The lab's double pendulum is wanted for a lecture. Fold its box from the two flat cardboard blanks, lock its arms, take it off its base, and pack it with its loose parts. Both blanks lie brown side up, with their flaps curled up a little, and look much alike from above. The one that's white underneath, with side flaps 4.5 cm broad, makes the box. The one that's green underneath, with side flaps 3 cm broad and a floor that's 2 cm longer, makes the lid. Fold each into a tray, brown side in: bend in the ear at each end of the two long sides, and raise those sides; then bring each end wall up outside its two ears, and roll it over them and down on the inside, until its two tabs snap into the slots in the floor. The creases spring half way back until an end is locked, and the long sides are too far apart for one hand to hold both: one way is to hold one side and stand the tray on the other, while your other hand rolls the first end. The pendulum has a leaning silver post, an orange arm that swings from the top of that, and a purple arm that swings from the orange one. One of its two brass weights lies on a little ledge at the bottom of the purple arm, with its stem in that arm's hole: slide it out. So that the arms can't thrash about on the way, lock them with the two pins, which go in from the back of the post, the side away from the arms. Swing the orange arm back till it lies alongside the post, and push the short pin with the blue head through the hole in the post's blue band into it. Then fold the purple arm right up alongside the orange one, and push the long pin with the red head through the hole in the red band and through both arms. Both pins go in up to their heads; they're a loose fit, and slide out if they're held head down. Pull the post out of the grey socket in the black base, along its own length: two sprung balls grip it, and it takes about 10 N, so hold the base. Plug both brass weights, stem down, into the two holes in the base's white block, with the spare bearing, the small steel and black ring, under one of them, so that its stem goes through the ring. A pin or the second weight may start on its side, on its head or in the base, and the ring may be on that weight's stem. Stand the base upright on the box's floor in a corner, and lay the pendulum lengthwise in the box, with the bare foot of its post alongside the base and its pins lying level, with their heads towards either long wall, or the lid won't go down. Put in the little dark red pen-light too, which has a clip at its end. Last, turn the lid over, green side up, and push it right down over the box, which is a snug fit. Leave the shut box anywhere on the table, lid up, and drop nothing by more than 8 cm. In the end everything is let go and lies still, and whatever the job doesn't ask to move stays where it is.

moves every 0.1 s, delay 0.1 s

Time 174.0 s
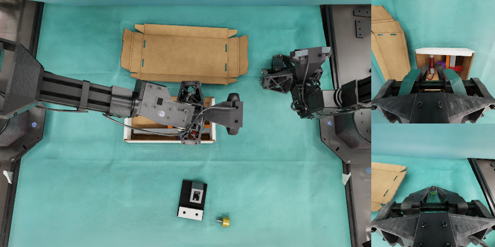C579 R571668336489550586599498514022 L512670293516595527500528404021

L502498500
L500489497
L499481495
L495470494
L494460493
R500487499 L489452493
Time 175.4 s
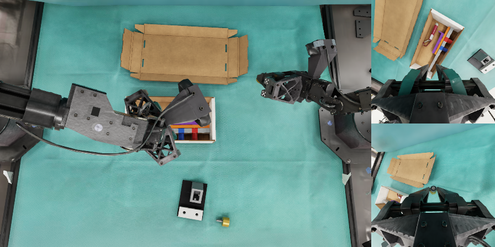C579 R552662312443569545582550527022 L486648275509597523559513420021

R479500434467479501490 L450497466495463497500
R484498431469478494490 L450498466496464497500
R489497430470478489490 L450498466496465497500
R496497431477476480490 L449499468497466498500
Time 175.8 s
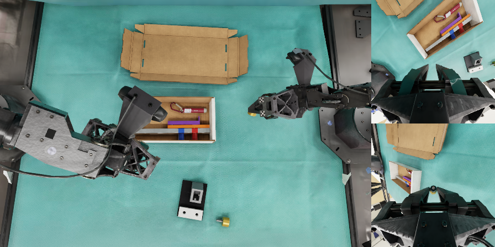C579 R547664288441581499579558521022 L470646262505598518590503457021

R501499431482473474490 L450499468498467498500
R509500431490469469490 L451501470499480500500
R513499432495468466490 L453501472500493501500
R515501434503467466490 L468503484
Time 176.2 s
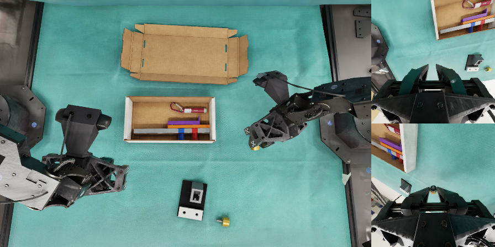C579 R550665264479593471587532539022 L455644250504599516599498485021

R513502437509467467490 L483504495
R506506443509472478490 L493506503502499502500
R500510448507477487490 L494506504
R497510467503487495490 L494506504502500503500
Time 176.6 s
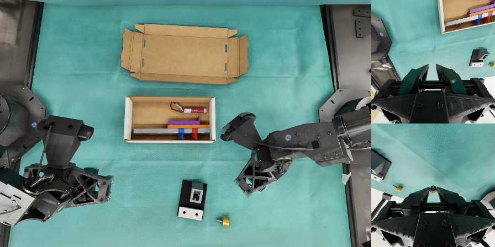C579 R553668245517596480574501567022 L452644248504599515599498484021

R497508482501493498490 L495506504502500503500
R498506493 L496505502
R498506497 L497504502
R498502496 L499503501
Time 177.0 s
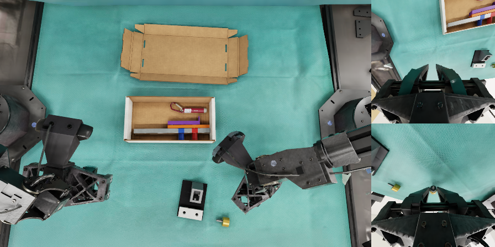C579 R553672241520596482571498571022 L451644249503599516599500484021

R498499496 L500502500
R500497496
R500497497
R500497497
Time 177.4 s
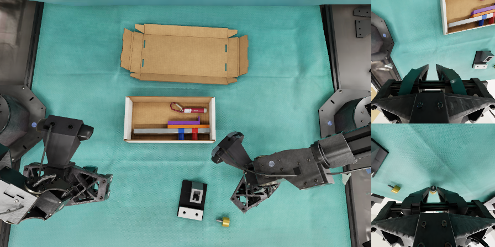C579 R552672241520596482571498571022 L451645249502599517599501484021

R500497497
R499497497
R499497497
R500498497
R499498498
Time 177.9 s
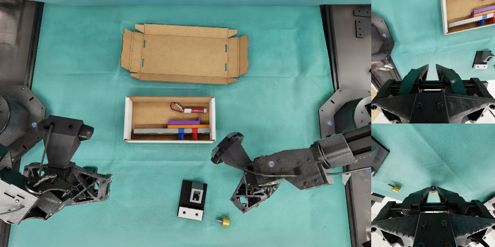C579 R552672241520596482570499571022 L451645249502599517599501484021

hold
hold
hold
hold
R500499500500500500525
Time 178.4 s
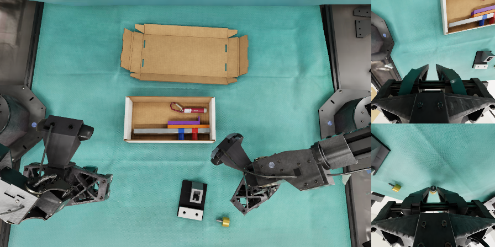C579 R552672240520596482570499571022 L451645249502599517599501484021

R500500500500500500525
R500500500500500500520
hold
hold
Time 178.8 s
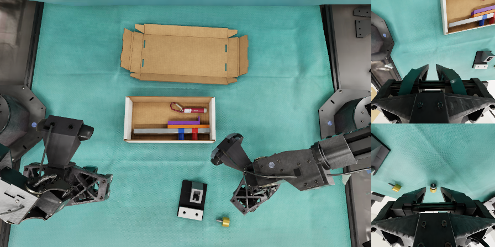C579 R552672240520596482570499571045 L451645249502599517599501484021

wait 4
R500479500
R500458500501500501500
R501459500514501505500
R502471500526501509500
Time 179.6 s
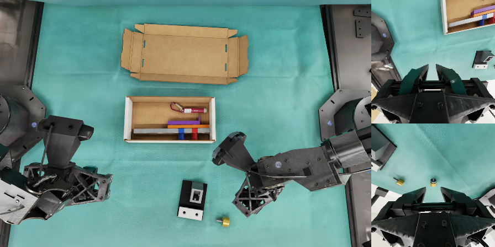C579 R552662241518597486572497570045 L451645249502599517599501484021

R506487496535499515500
R506493495539498520500
R504498497539497526500
R502503498538496529500
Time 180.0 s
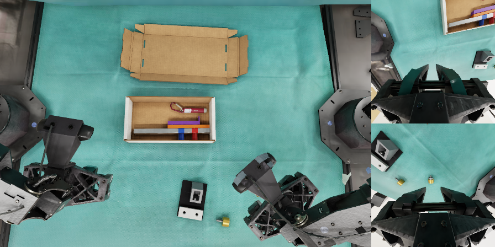C579 R554657239496596529575484564045 L451645249502599517599501484021

R499507501534495533500
R497510504532493536500
R498513506529489536500
R497514506527485536500
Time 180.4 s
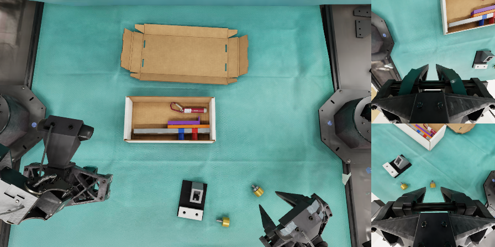C579 R554658237457569557576494564045 L451645249502599517599501484021

R498510507519489523500
R497505506511494510500
R497502508506498503500
R498501509504500501500
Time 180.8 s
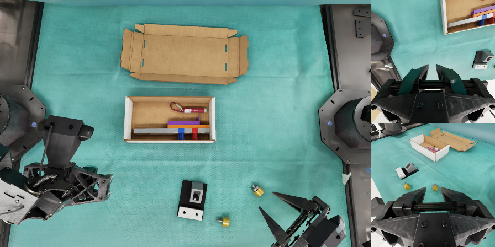C579 R553659236438552560570500572045 L451645249502599517599501484021

R499502510504501501500
R499502509503501501500
R498502507
R499501505
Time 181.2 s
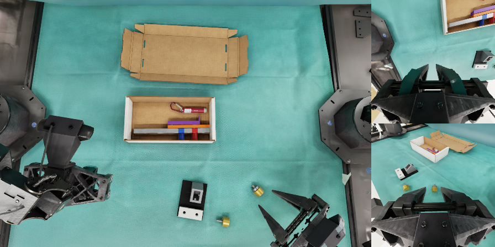C579 R553660238438550561570499572045 L451645249502599517599501484021

R499501503
hold
hold
hold
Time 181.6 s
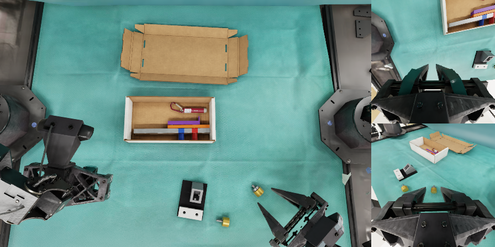C579 R553660239438549561570499571045 L451645249502599517599501484021

hold
R498508503500501499500
R497514505500503499500
R496515505500503499500
R497513504
R497511502500502500500
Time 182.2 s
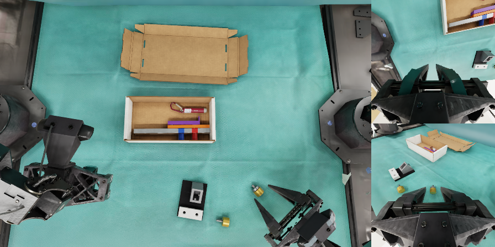C579 R552664241441549564572497569045 L451645249502599517599501484021

R498509502
R498508500
R498505499
R497506499
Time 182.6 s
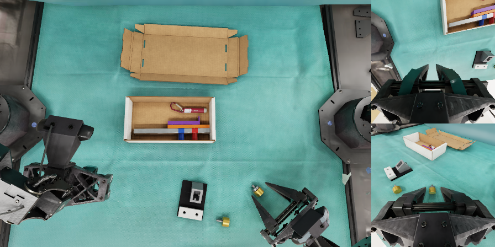C579 R552667242442549565573497568045 L451645249502599517599501484021

R497507500
R498507500
R499504500
R499502499
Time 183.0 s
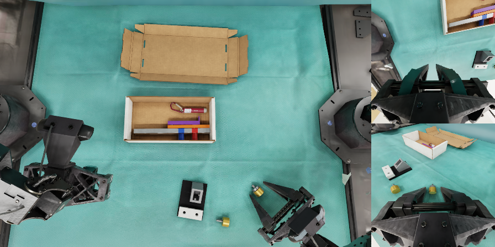C579 R551669243441549565573497568045 L451645249502599517599501484021

hold
hold
hold
R500500499499501500460
R500500499499501500460
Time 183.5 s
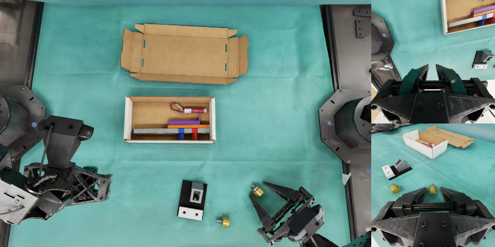C579 R551669242441549564573497568032 L451645249502599517599501484021

R500500499499501500468
R500500499499500500479
R500500499499500500479
R500499498499500500479
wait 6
R499499500494500495490
R499498500489500490490
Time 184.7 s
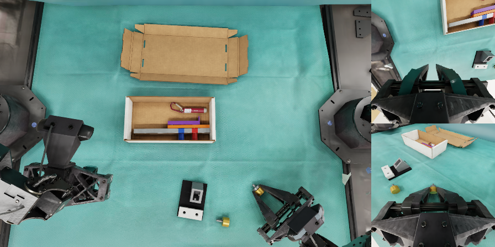C579 R551670242443552563573498568021 L451645249502599517599501484021

R499497501486500487490
R500497505486500486490
R500497504485500486490
R500497504485500486490
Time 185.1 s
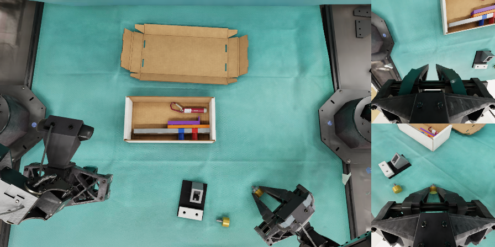C579 R551670242453572552573499568021 L451645249502599517599501484021

R500498505485500486490
R499498506485500486490
R499499506485500486490
R500499505485500486490
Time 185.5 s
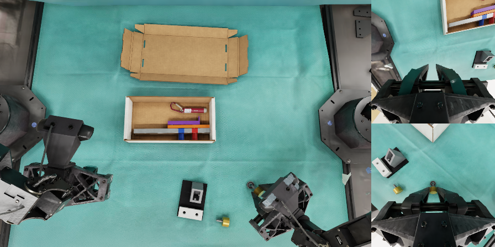C579 R550670242468587536573498568021 L451645249502599517599501484021

R500499504484501486490
R500499504485501486490
R499499504484501486490
R498498503484501487490
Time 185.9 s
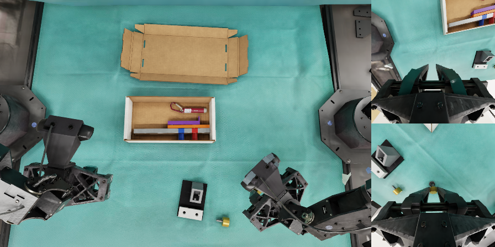C579 R551670243483596521573498569021 L451645249502599517599501484021

R497498502484501487490
R496499501484501487490
R496499501484501486490
R497499501484501485490
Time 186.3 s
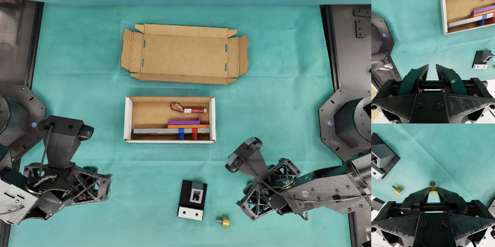C579 R550669244501600500572499569021 L451645249502599517599501484021

R498500500489501490490
R498501499495501496490
R499502497
R499502498
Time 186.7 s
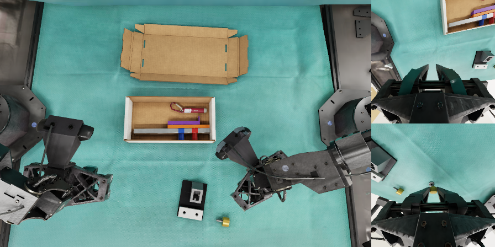C579 R550669245509599491574499567021 L451645249502599517599501484021

R499502498
R499502498
R499501498
hold
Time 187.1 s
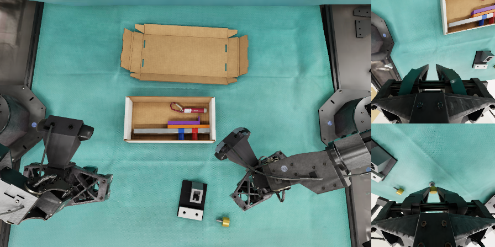C579 R550670245509599491574499568021 L451645249502599517599501484021

hold
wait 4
R502493498
R503486496
R501477494500492503490
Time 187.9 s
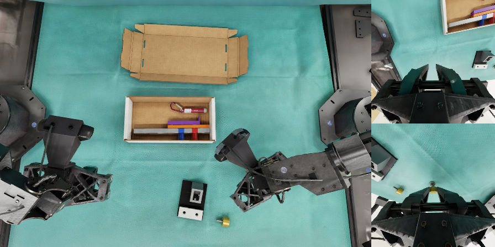C579 R550669244511599491573498569021 L451645249502599517599501484021

R497470492499484507490
R491472493501471510490
R488477493502461511490
R485483494505456510490
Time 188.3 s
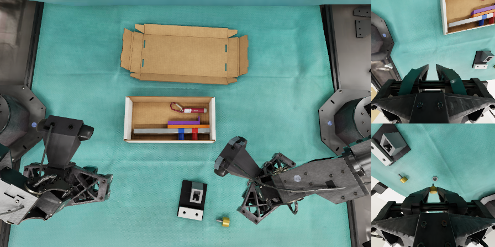C579 R549662241505600493553503585021 L451645249502599517599501484021

R483485493506456509490
R481490493507457508490
R482495492508456506490
R480497492509456505490
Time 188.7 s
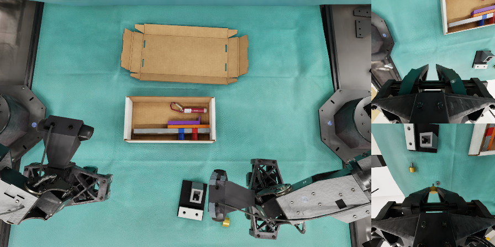C579 R542657238496600502491498600021 L451645249502599517599501484021

R480497492510456504490
R480498492511457503490
R480498492512457503490
R480498492512457502490
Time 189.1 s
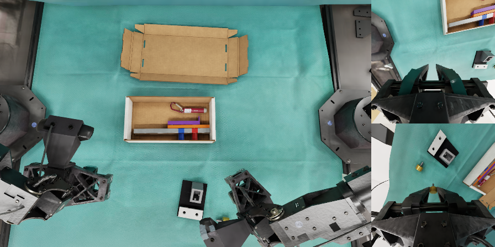C579 R535657234490599511439486578021 L451645249502599517599501484021

R480498492512457502490
R480498492514458501490
R479497491515458500490
R479497491516458499490
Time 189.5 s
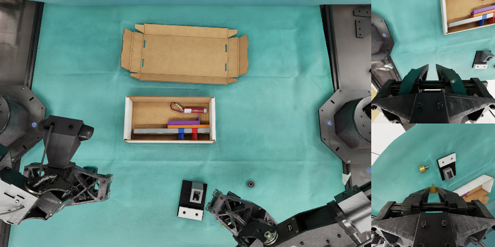C579 R529658230482597519408477531021 L451645249502599517599501484021

R478496491516458499490
R478496491516459498490
R479497491517460497490
R480499492519460496490
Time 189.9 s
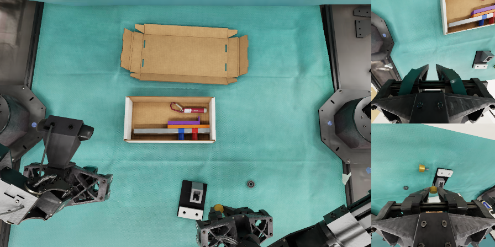C579 R523658227474593526405481474021 L451645249502599517599501484021

R479499492520460496490
R478506490518466496490
R475511489517471496490
R483509493511483498490
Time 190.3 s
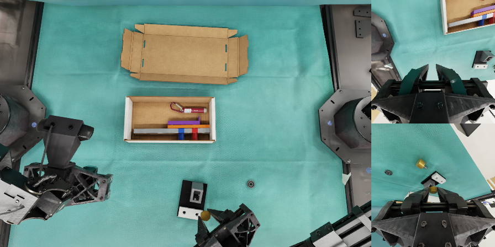C579 R516662224467588534427499432021 L451645249502599517599501484021

R491501497504493500490
R496495500
R497495500
R497494501
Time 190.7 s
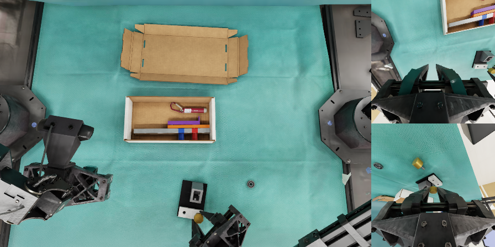C579 R514664223466587535431502427021 L451645249502599517599501484021

R498495501
R498495501
R499495501
R499495500
R499496500
R499496500
R499496501
R499497501
R500498500
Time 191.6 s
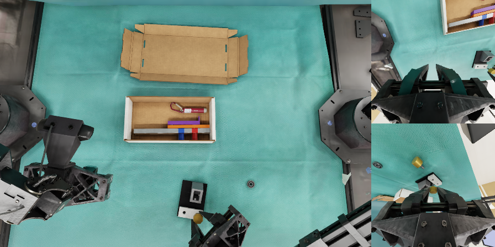C579 R514663223465587535431502427021 L451645249502599517599501484021

hold
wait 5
R500504501
R499506501501501499490
R500508501
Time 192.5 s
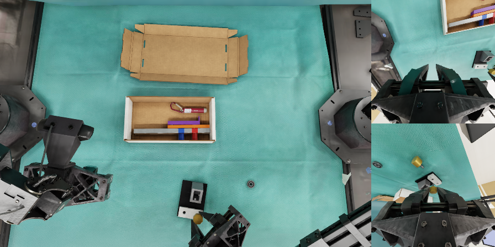C579 R514662223465587535432501427021 L451645249502599517599501484021

R499511502
R499513501
R499515502
R499513502
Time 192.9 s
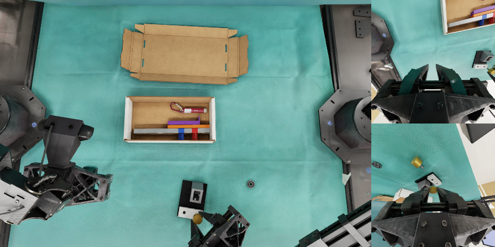C579 R513663223465587535432501427021 L451645249502599517599501484021

R500512503
R501511503502501498490
R501510503
R501510503
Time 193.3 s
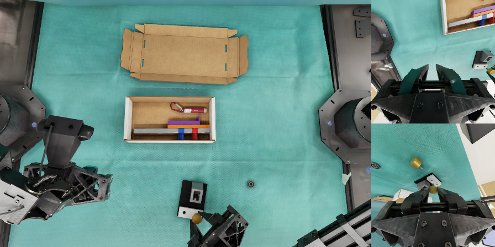C579 R513664223465587535432502427021 L451645249502599517599501484021

R500509502
R500506502
R500503500
hold
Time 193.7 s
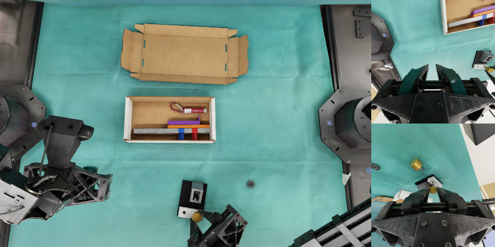C579 R513666224466587536431503427021 L451645249502599517599501484021

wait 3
R500502500
R501505500
R501506500
R501507500
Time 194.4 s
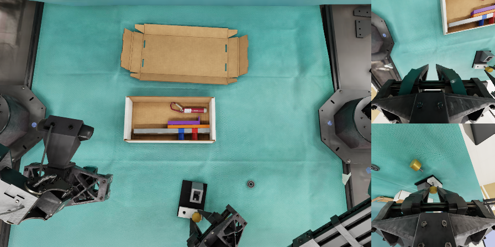C579 R513667223466587536431503428021 L451645249502599517599501484021

R501506501
R501504501
R502504501
R502505502
R502505501
R502504500
R502504502
R502504502
R502503501
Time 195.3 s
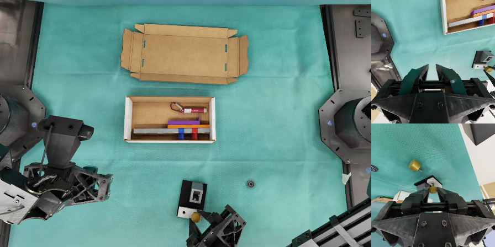C579 R513668224466587536431503428021 L451645249502599517599501484021

hold
hold
hold
hold
R500498499
hold
hold
hold
R500498500
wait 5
R499502501
R499504500
R499507499
R499509500
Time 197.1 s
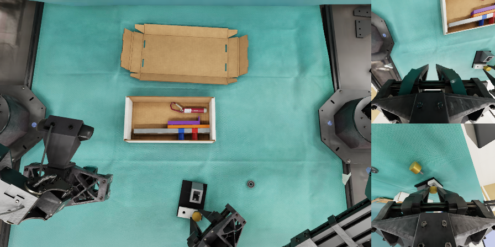C579 R514669224466587536431503428021 L451645249502599517599501484021

R500509500
R500507501
R501507500
R501507500
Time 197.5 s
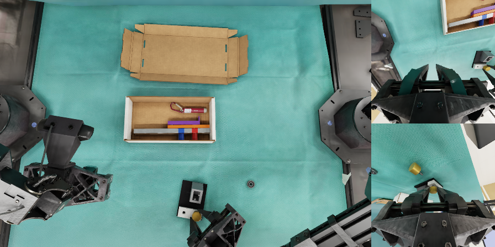C579 R513669224466587536431503428021 L451645249502599517599501484021

R500506500
R499505500
R499504500
R500503500
R500503500
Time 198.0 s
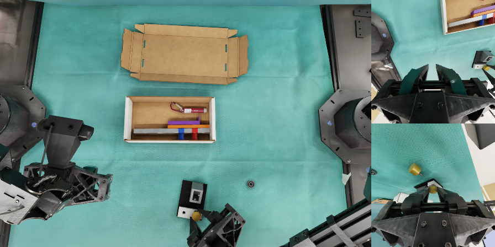C579 R513670224466587536431503428021 L451645249502599517599501484021

R500503499
R500503500
R501503500500500499514
R501504500500500499511
R500503500500500499509
R500502500
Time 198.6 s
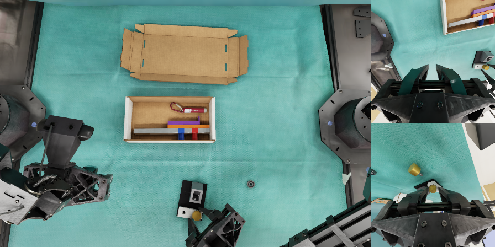C579 R513670224466587536431503427031 L451645249502599517599501484021

R500502501
R500502500
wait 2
R504480498499501500500
R508459496498502500500
R515455501490515504500
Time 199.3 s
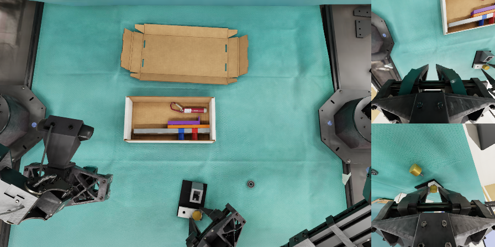C579 R515668225469587538430505429031 L451645249502599517599501484021

R520460505482526509500
R524476509479534510500
R523486513479536509500
R522491514480537508500
